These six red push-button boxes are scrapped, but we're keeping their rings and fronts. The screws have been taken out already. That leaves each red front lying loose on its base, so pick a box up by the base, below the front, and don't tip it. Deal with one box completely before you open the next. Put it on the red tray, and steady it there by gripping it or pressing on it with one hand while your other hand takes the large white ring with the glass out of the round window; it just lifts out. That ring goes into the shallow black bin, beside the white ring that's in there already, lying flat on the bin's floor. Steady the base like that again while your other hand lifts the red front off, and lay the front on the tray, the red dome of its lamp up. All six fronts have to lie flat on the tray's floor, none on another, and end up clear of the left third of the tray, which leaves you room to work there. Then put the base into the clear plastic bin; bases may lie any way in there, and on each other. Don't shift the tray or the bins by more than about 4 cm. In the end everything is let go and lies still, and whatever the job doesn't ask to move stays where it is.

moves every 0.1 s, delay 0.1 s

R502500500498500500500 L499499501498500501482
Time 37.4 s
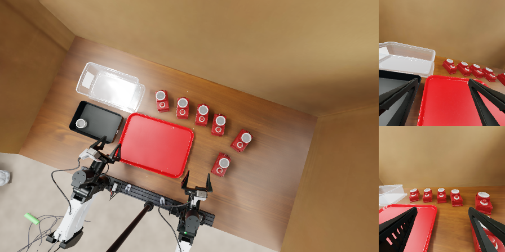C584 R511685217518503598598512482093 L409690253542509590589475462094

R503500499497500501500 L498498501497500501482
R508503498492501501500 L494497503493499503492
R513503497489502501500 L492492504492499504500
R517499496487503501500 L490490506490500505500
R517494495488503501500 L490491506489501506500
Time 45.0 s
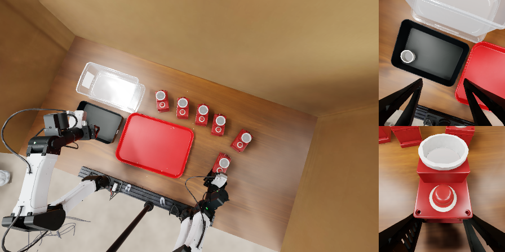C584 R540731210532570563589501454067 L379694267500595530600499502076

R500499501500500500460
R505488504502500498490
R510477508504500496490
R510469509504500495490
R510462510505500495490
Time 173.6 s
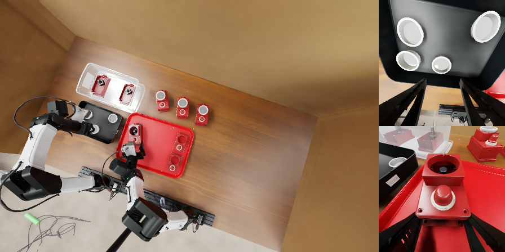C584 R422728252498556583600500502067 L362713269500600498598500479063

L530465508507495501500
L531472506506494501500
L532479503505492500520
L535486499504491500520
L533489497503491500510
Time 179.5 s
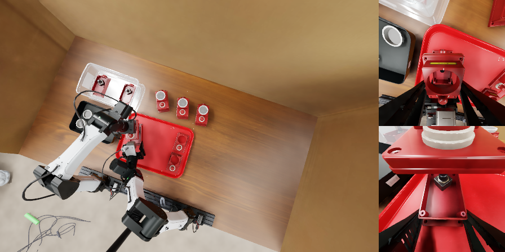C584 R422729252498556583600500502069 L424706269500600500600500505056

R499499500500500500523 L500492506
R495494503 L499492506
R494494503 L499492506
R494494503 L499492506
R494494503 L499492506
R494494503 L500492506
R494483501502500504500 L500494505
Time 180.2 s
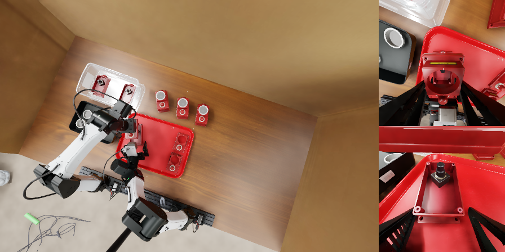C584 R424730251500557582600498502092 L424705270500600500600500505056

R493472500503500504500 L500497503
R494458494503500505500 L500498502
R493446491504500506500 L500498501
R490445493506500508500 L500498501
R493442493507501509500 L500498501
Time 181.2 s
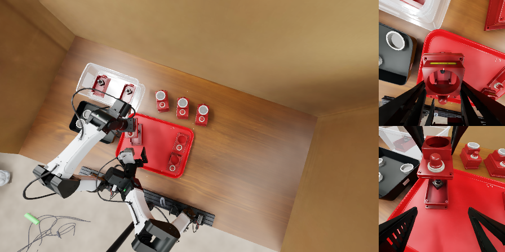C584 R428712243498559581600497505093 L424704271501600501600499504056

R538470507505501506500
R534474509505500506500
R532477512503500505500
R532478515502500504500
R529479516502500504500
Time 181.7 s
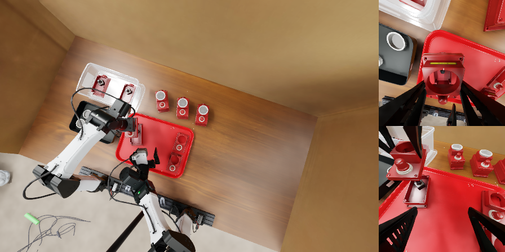C584 R445709244500560580600498502093 L424703271501600501600499504056

R527475520502500505500
R525471524503500506500
R521468525504500506500
R521468525504500506500 L504500493501501500490
R524467527504500506500 L509499486
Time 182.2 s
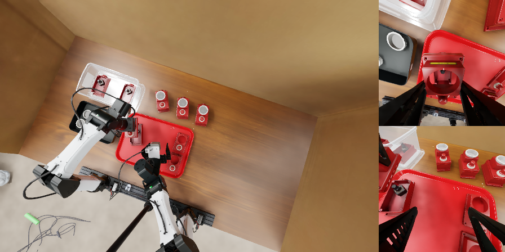C584 R460708250503564577600498498093 L424703271501600501600499504056

R520464528506500506500 L509499483501502500490
R520466530506500505500 L515500475500503500490
R522470530504500504500 L520499470501504499490
R522474530504500504500 L521497470502504499490
R524474531504500504500 L523496469502504498490
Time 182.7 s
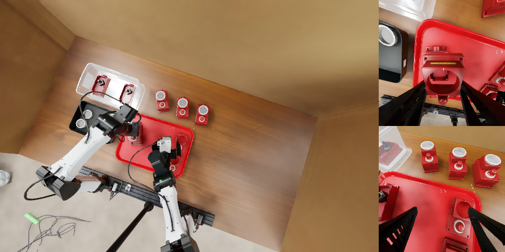C584 R474707256505568573600499494093 L430705265500600499600500497056

R526476531503500504500 L524497468502504498490
R526473532504500503500 L523498468502504498490
R526471533505500503500 L523498468502504498490
R528471533505500503500 L522498468502503498490
R531472534504500503500 L522497468501503498490
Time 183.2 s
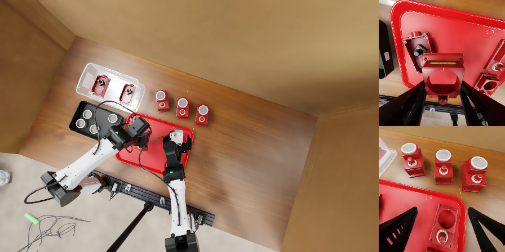C584 R487706263507572569600499490093 L440705253500600500599500487056

R533472534504500502500 L524498469501503499490
R533472534505500502500 L527499471501503498490
R534471534505500502500 L530500472501503498490
R535472534505500501500 L531502472501504498490
R536472535505500501500 L532505471501504498490
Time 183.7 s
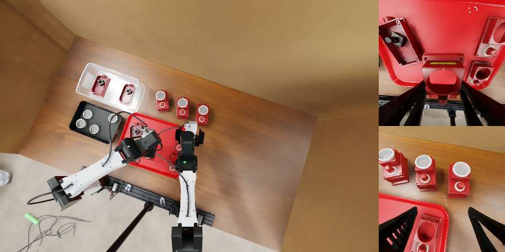C584 R503705271509576565599500486093 L451705241501600500597499477056

R535473534505500501500 L530507470501504499490
R527475530506500500500 L522517473500502500490
R519477525507500500500 L516528477500501501490
R513479522508500499500 L508536479499500503490
R511480521508500500500 L498542482498499505490
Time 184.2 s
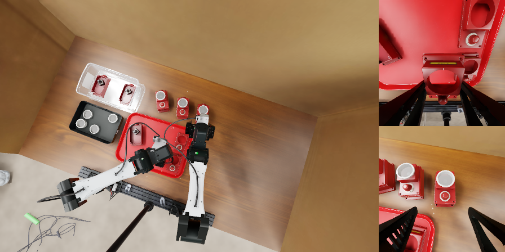C584 R515705278510577562599499484093 L462710232503600501595497470056

R510480521508501500500 L494540488498499505490
R508478522508501500500 L493534492499498504490
R507476521509501500500 L493528493499499503490
R506479518508501500500 L493521493
R505483515508501500500 L492516493
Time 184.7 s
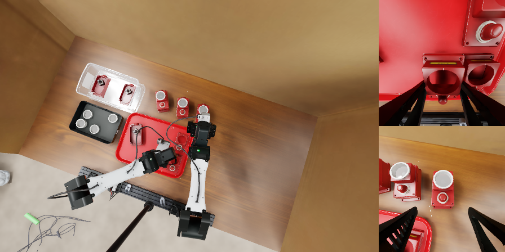C584 R516707279510578561599499484093 L463723230501600500595499469056

R505486514507501500500 L493513493
R504488512506501500500 L493512493
R504492510505501500500 L494512493
R504494509505501500500 L494512493
R504495507504501500500 L493512494
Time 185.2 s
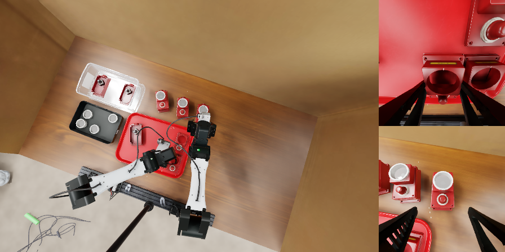C584 R517708280511577562599499484093 L463725229501600500595499469056

R503496505503501500500 L493511493
R503495506504501500500 L493510493
R504493507504501500500 L493509493
R504492507504501500500 L493509494
R503491507504501500500 L494508494
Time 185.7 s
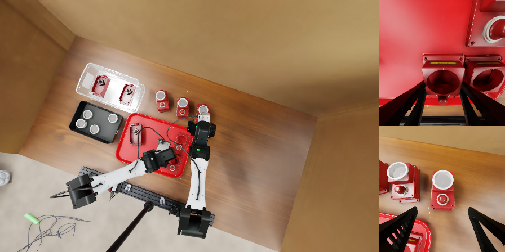C584 R517709280511578562599499484093 L463726229501600500595499469056

R504491507504501500500 L494508494
R504491507504501500500 L494508494
R504491507504501500500 L494508494
R504491507504501500500 L494508494
R503490507504501500500 L495506494
R503491507504501500500 L496505495
R503492506503500500500 L496505495
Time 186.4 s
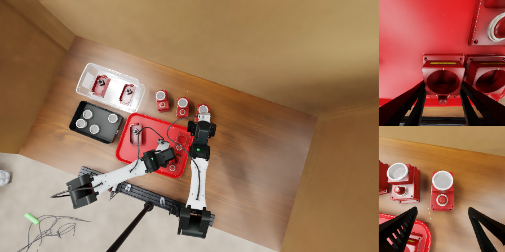C584 R517709280511577563599499484093 L462727229500600500595500469056

R502492505503500500500 L496505495
R502492505503500500500 L496505495
R501492505503500500500 L496504495
R501493505503500500500 L497503496
R501493505503500500500 L499501498
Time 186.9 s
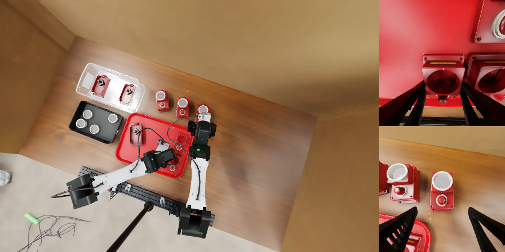C584 R517708280511577563599499484093 L462728228499600499595500469056

R501493505 L499501499
R501493505
R501493504
R501493504
R501493505
R501493504
R501493504
R501493504
R501493505
R501493504 L500500500500500500519
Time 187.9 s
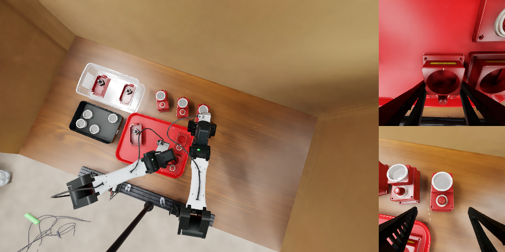C584 R517708280511577563599499484093 L461728228499600499595501470056

R501494504 L500500500500500500519
R501493504 L500500500500500500512
R501494504
R501494504
R501494504
R501494504
R501494504
R501494504 L505485502502500497500
R501494504 L511470505503500494500
R501494503 L510454505503500494500
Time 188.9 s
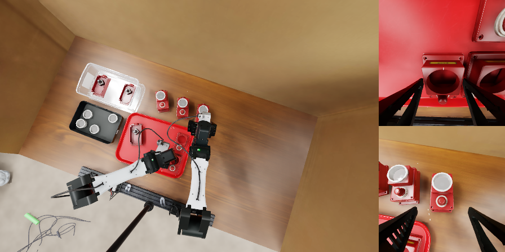C584 R517708281511576564599499484093 L461728227499600499595501470073

R500494503 L510439507503500492500
R500495503 L500444516506498493500
R500495503 L488456524509497494500
R500495503 L478469528510497498500
R500495503 L471476534513495498520
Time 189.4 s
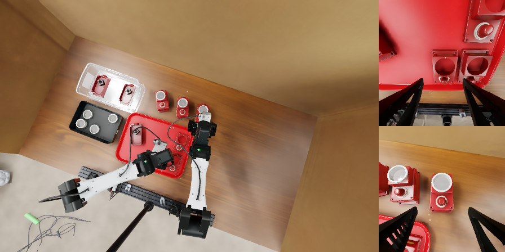C584 R517708281511576564599500484093 L460714230501600502596500472073

R500495503 L465482535516494498520
R500495503 L467485533516494498510
R500495503 L467485535517493498500
R500495503 L466486535518492498500
R500495503 L466487533517492499500
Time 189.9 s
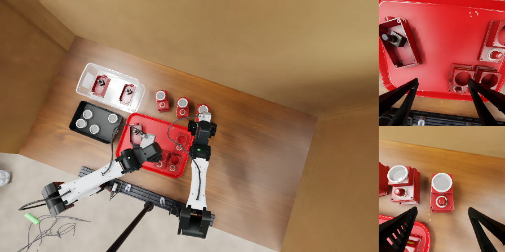C584 R517708281511576564599500484093 L448711241502598518598501482092

R500495503 L465486534517492499500
R500495503 L464486535518492499500
R500496502 L464486532517493500500
R500498501 L464487531517493501500
L466488529516493501500
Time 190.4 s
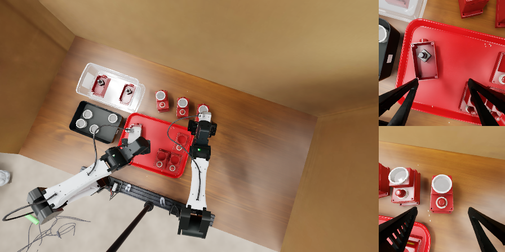C584 R517707281511576565599500484093 L436709253502593537600500495092

L468489527514494502500
L473489521511495502500
L480495517508498500500
L485499513505500499500
L488499509503501499500
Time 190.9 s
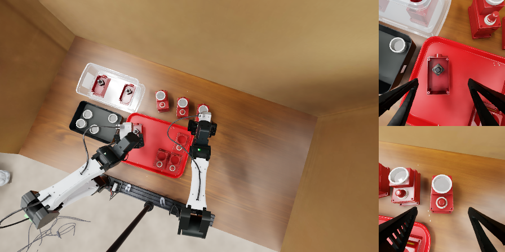C584 R517707281511576565599500484093 L427709262499587549600499504092

L492500504
L496500502501502500500
L498501501
L498501501500501500500
L497504500
